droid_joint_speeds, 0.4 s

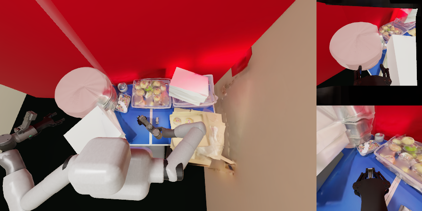R joints 59 37 -127 -106 58 -20 -37, 328 27 93, 59 70 -41, 76 -64 0, 16. L joints 76 50 -83 -96 -46 21 -71, 264 542 334, 69 -39 -61, -49 -87 0, 72. Camera 116 -165 1126, 30 2 -95, 4 -100 -1

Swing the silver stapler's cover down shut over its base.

[-0.43, -0.06, -0.02, 0.54, -0.72, -0.87, -0.19, 0.86, 0.00, 0.00, 0.00, 0.00, 0.00, 0.00, 0.00, 0.00]
